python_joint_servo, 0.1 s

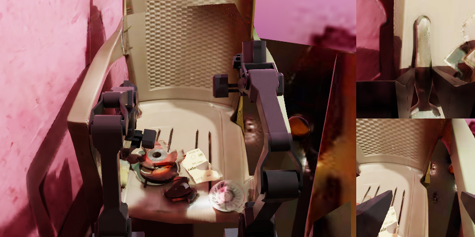R joints 1 71 73 -43 1 0, 356 -178 285, 75 -1 -66, 0 -100 1, 86. L joints -4 111 72 -46 -5 6, 365 172 32, 11 7 -99, -15 -98 -9, 19. Camera -628 45 1084, 73 -3 -68, -4 -100 0
right.servo_j([0.010, 1.233, 1.267, -0.757, 0.013, 0.006])
right.gripper.move(0.086)
left.servo_j([-0.062, 1.929, 1.262, -0.803, -0.080, 0.102])
left.gripper.move(0.019)

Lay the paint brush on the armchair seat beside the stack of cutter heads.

left.servo_j([-0.063, 1.935, 1.257, -0.798, -0.083, 0.097])
left.gripper.move(0.007)
